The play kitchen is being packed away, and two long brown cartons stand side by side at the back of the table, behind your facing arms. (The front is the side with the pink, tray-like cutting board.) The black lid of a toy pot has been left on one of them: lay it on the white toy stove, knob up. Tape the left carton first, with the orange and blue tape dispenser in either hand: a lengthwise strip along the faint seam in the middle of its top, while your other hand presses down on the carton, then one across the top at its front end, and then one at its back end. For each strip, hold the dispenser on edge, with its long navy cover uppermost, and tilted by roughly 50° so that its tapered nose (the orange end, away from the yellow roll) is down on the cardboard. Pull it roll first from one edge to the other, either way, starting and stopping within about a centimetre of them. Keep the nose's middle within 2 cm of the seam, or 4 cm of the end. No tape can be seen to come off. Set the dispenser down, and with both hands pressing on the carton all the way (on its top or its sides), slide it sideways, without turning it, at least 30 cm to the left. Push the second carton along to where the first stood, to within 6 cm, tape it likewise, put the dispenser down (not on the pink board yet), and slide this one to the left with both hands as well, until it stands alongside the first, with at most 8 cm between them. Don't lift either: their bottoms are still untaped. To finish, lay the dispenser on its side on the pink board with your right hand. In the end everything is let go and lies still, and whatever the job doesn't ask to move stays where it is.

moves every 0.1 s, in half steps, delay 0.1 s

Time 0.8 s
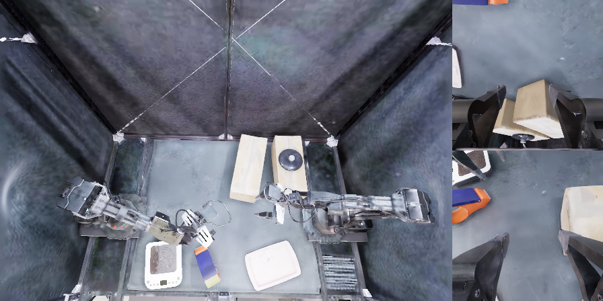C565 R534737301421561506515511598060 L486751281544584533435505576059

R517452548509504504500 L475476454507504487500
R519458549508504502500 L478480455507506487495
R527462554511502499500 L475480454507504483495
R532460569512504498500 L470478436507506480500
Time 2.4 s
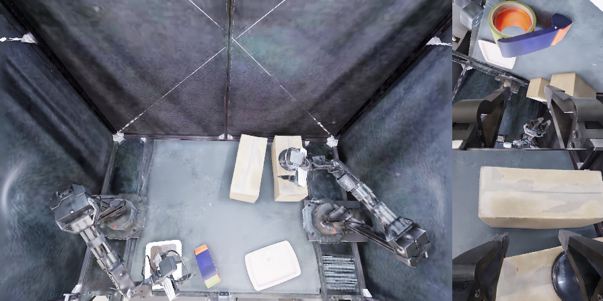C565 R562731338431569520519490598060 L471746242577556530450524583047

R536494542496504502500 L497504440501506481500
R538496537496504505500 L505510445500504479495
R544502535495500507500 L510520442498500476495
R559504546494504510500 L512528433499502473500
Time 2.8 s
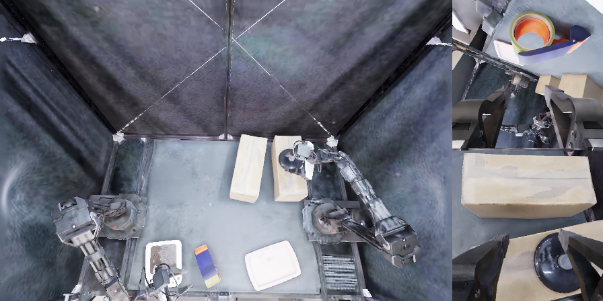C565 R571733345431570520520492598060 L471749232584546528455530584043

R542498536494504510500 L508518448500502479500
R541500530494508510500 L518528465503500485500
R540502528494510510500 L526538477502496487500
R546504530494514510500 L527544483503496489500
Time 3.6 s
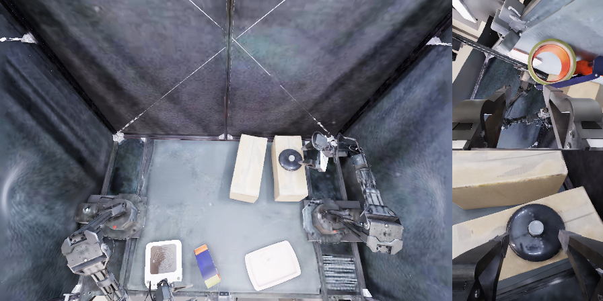C565 R586736354429566524531499595060 L475762222590534529460533585042

R494496497 L520514507
R495496498 L520510507
R493494499 L518506504
R495496498 L516508505
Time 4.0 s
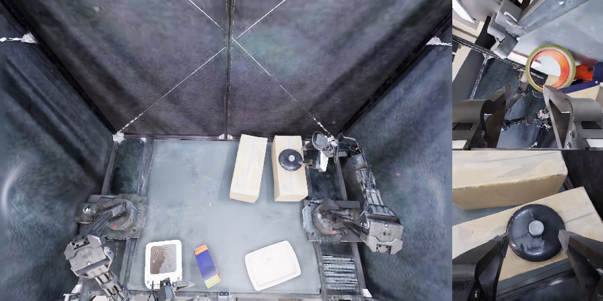C565 R586736354428566523530499595060 L476766222589533530459533585042

R497498499 L516508505
L516506505
L515500503
L511496503
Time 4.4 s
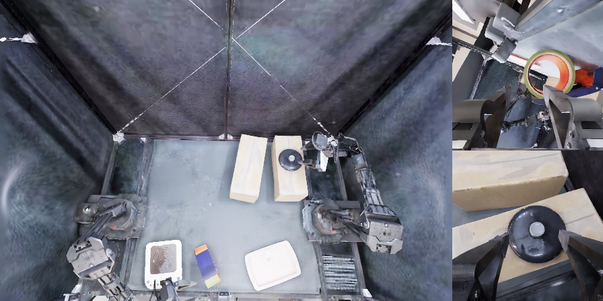C565 R585736354428565523530500595060 L477768223589533530459533585042

L511492503
L509492504
L509492504
L509492504
L508494502
L505496502
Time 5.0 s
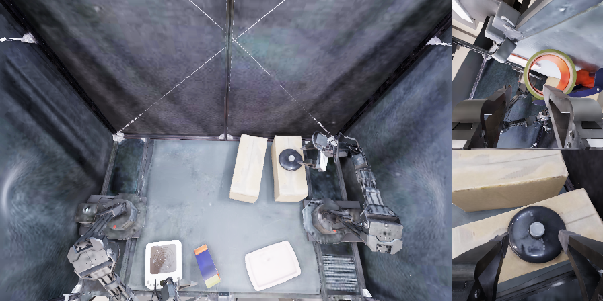C565 R585736354428565523530500595060 L478768223589533530459534585042

L503496501
hold
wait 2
R482514514 L514504506
R467530527 L528510510
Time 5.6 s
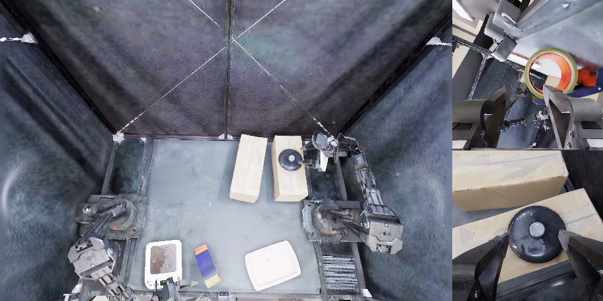C565 R585736354428565523531500595060 L479767223590532530459534585042

R466548525 L537516514
R476554515 L533520512
R489546508 L524516507
R495534503 L523516506
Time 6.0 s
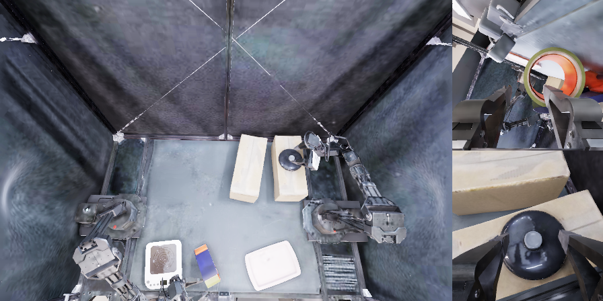C565 R580744358428565523531500595060 L485769226590532531459534584042

R497528499 L523516506
R496522497 L525516509
R498518496 L520512507
R498512496 L516510505
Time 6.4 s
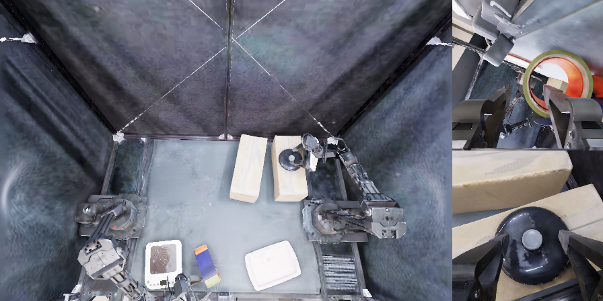C565 R580748358428565523531500595060 L489771227590532531459534584042

R499512498 L514510504
R498512496 L514510504
R498508496 L510508502
R498508496 L504506500
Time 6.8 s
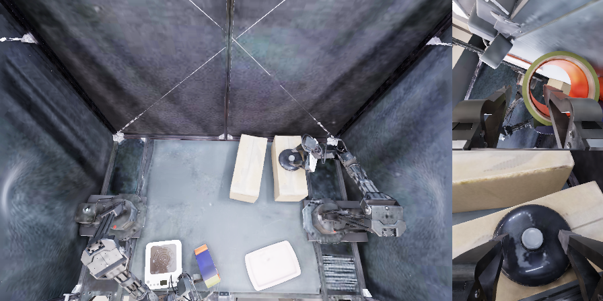C565 R580750358428565523531501595060 L492772228590532531459534584042

R499510498 L500506500
R499508498 L499506498
R498506496 L499504498
R498504496 L499504498
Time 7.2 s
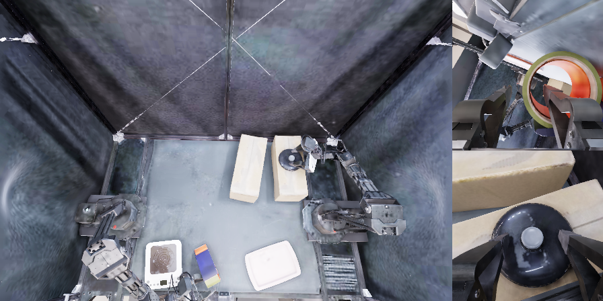C565 R580751358428565523531501595060 L492772228590532531459534584042

R498502496
R498502496
hold
hold
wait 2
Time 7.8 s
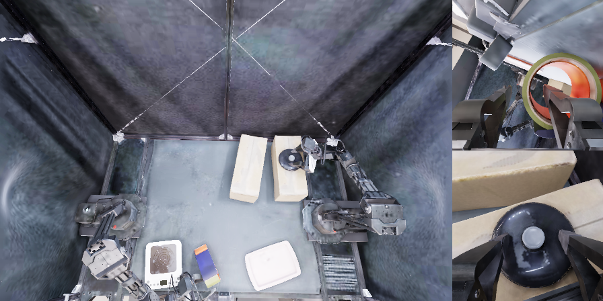C565 R580751358428565523530500595060 L492772228590533530459534585042

hold
R500498500502500499460 L500500500500502500460
R500498500502500499460 L500500500500502500460
R500500500500498500460 L498500501500500500472
R500500500500500500472 L499500503500500500490
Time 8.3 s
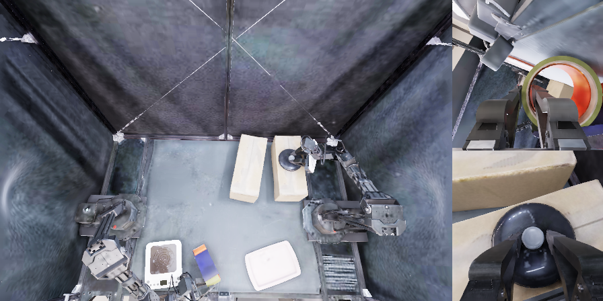C565 R580751358428565523530500595029 L492773227590533530459535585011

R502502499500500500472 L499500503500500500490
R503502501500500500473 L499500503500500500490
hold
hold
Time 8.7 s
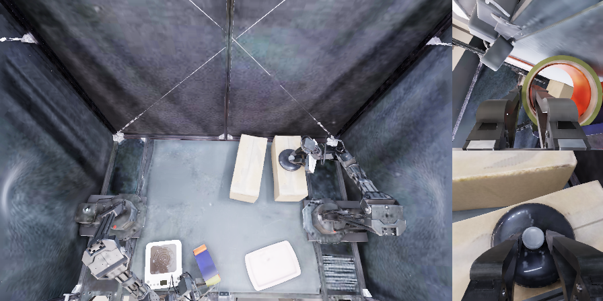C565 R579751357427565523529499596025 L492773227590533530460534585011

R502502499497500499476
R500500500497500499476
R501500502499502498476
hold
R503486501 L498474501
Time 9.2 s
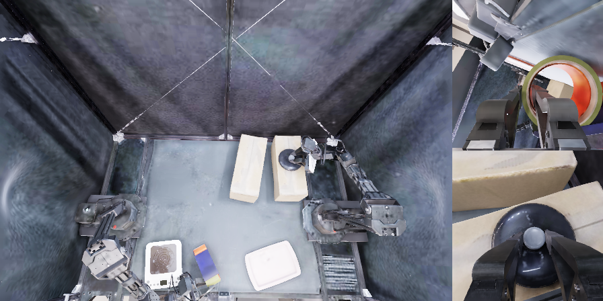C565 R579751358427565523530499595025 L492773227590533530460534585011

R503470501 L500448500
R501444502 L506414506490496494490
R498418505 L512392514481494490490
R498434505505498502490 L513408520472486495490
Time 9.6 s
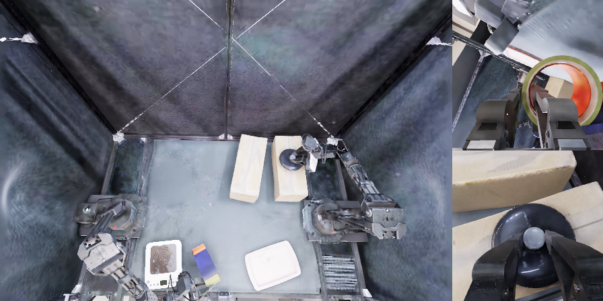C565 R580745357429566522531502595025 L492761229590532530458540582011

R498460505505498502490 L513432520467482502490
R500480504 L514448518463480504490
R499482507 L516448517462478505490
R499484507507500501490 L518450517459478504490
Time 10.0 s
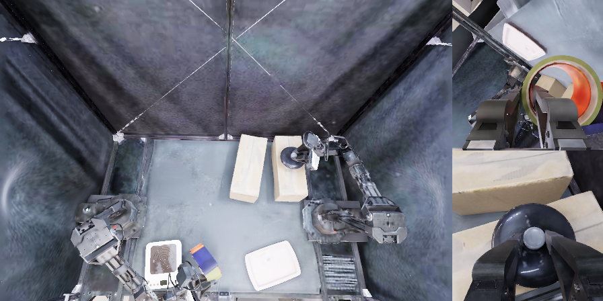C565 R580742357428566521530502595025 L494753234585541534447554566011

R499484507507500501490 L519452519459478504490
R501486506 L520456525461478503490
R500490504 L521458527459478504490
R499496503 L523460526459476504490
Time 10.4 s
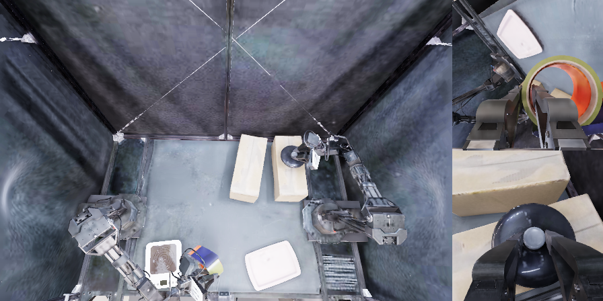C565 R580740357428566523530500595025 L496747240577553535437564543011

L525462530461476503490
L526466531461476503490
L525468534461476503490
L527474533461476503490
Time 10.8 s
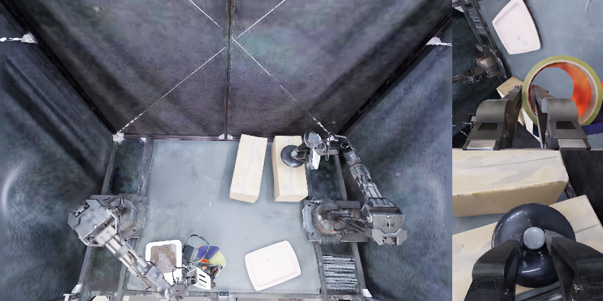C565 R580740358428565523530500595025 L499744247569564533429568517011

L528476535461474503490
L528480535461474503490
L528482535460474501490
L527486538462474500490
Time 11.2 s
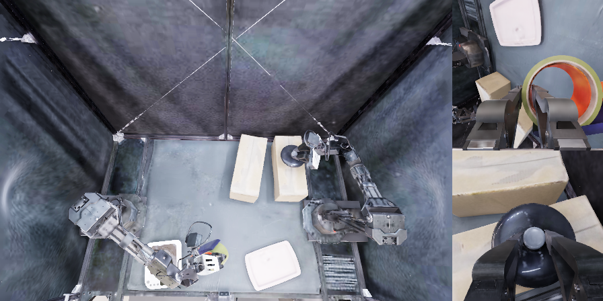C565 R580740358428565523530499595025 L503743255560574530425565489011

L529490537462474502490
L529492537462474502490
L529494537462472502490
L529500537462474502490
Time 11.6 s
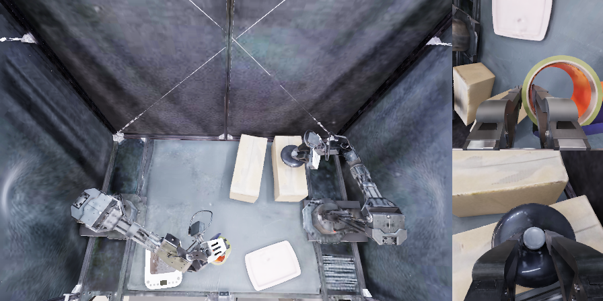C565 R580740358428565523530499595025 L506745264552582523427557462011

L528504535464474501490
L528508535464474501490
L529512532464472501490
L529520532465472503490
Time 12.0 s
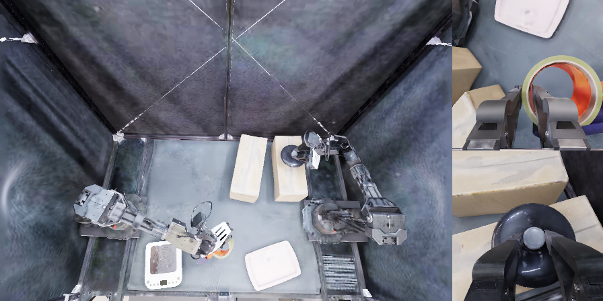C565 R580740358428565523530499595025 L508748272547587514435545439011

L529526532463472504490
L528528531463472504490
L527530529465470503490
L524534528466472505490
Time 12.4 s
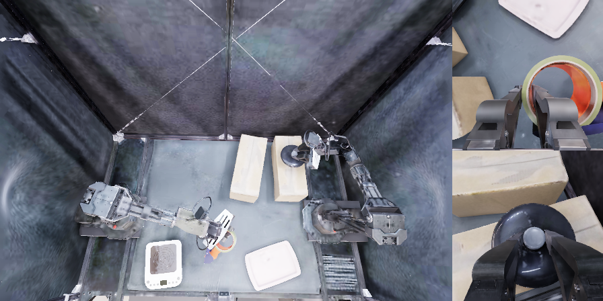C565 R580740358428565523530499595025 L511754278541591503446527420011

L524536523466470505490
L522540524466470505490
L521540523465470503490
L517542518475478504490
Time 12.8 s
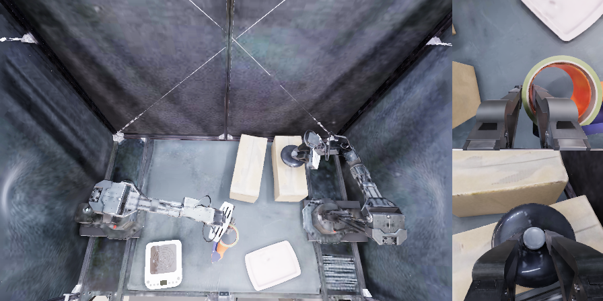C565 R580740358428565523530499595025 L513760284538592492462508408011

L512544514488486507490
L508538507495494507490
L509532504496496505490
L512522505
